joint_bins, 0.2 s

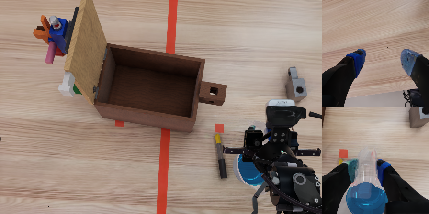R joints -10 34 -20 103 33 -23 -42, 274 -182 90, 58 3 -81, 3 -100 -2, 22. L joints -39 -95 68 108 -78 4 31, 262 322 203, 49 -1 -87, -25 -96 -13, 48. Camera 128 1 819, 24 1 -97, 6 -100 0

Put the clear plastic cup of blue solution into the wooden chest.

128 128 128 128 128 128 128 0 128 128 128 128 128 128 128 132
